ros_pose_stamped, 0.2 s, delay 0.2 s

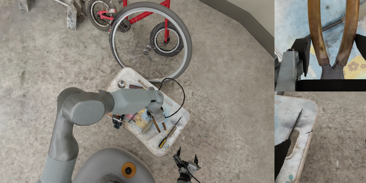R 415 -213 141, 80 11 -59, 13 -99 0, 92. L 494 47 90, -3 -21 -98, -82 56 -9, 54. Camera 361 103 1080, 19 13 -97, 55 -83 0
right_pose: {position: {x: 0.4151, y: -0.2131, z: 0.1411}, orientation: {x: -0.890, y: -0.059, z: -0.452, w: 0.031}}
right_gripper: {position: 0.0922}
left_pose: {position: {x: 0.4944, y: 0.0469, z: 0.0895}, orientation: {x: 0.460, y: -0.882, z: 0.086, w: 0.063}}
left_gripper: {position: 0.0543}

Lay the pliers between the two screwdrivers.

left_pose: {position: {x: 0.4753, y: 0.0122, z: 0.0851}, orientation: {x: 0.235, y: -0.966, z: 0.053, w: 0.095}}
left_gripper: {position: 0.0132}
